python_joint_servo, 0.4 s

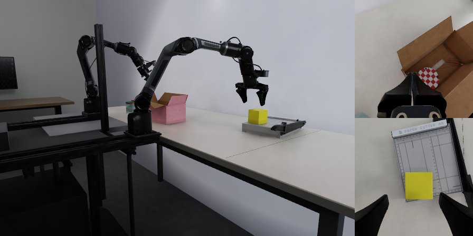R joints -24 122 -106 11 62 -27, 457 -496 143, 33 2 -94, -4 -100 -3, 90. L joints -27 79 -57 -3 38 6, 307 120 203, 46 -29 -84, -53 -85 0, 0. Camera -471 -1174 271, 58 79 -18, 80 -60 -1
right.servo_j([-0.424, 2.136, -1.859, 0.187, 1.083, -0.476])
right.gripper.move(0.090)
left.servo_j([-0.476, 1.378, -0.989, -0.060, 0.672, 0.099])
left.gripper.move(0.000)

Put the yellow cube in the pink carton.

right.servo_j([-0.439, 2.144, -1.891, 0.172, 1.089, -0.497])
right.gripper.move(0.091)
